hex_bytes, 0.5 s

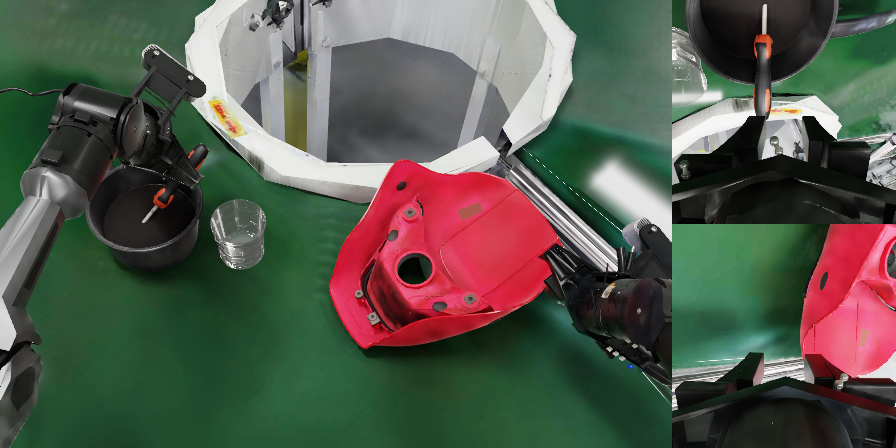R 300 718 388, -5 88 47, -66 -39 65, 35. L -196 675 577, 3 82 57, -81 -32 50, 30. Camera 863, 3 82 57, 100 -4 0

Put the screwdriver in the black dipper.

done
